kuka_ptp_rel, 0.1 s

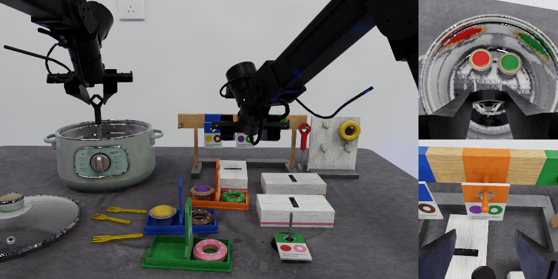R joints 31 119 83 -1 25 18, 518 -88 123, 83 -1 -55, -1 -100 0, 59. L joints -10 105 95 -38 -16 -17, 495 269 215, 68 17 -71, 24 -97 0, 30. Camera -224 -15 309, 97 3 -25, 3 -100 0

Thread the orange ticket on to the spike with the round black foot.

R: PTP_REL {A1 0.02, A2 0.34, A3 0.24, A4 0.18, A5 0.05, A6 -0.09}
R: GRIP(60.2)
L: GRIP(0.0)
